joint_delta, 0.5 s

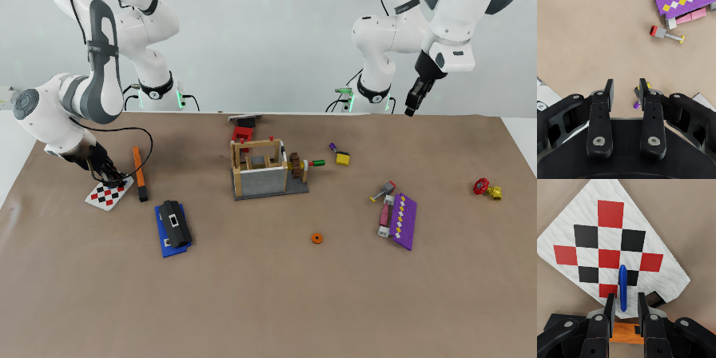R joints 32 5 -42 -136 21 128 39, 456 -437 24, -12 23 -97, -89 -46 0, 25. L joints -12 -32 2 -136 1 105 -56, 386 370 252, 0 -1 -100, 76 -65 1, 33. Camera 1073 -34 853, -60 3 -80, 2 100 3

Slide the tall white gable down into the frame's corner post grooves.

R498510501504512502488497 L500500500500500500500499
